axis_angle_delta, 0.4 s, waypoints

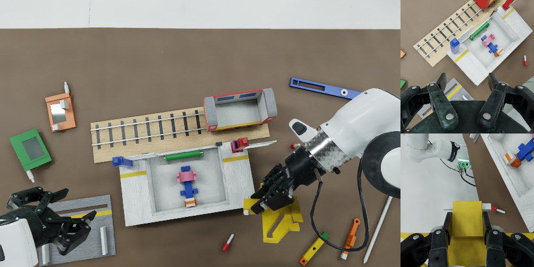R 392 -124 219, -60 65 -48, 49 -18 -86, 40. L 397 253 300, 24 -32 -92, -56 -82 14, 73. Camera 454 15 873, 15 -1 -99, 0 -100 1

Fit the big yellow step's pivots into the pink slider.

right position: 1.0 8.6 0.3; rotation: -0.29 0.72 -0.63 44.4; gripper: 0.0
left position: -3.1 -10.6 2.4; rotation: -0.20 -0.70 -0.68 34.3; gripper: 7.3
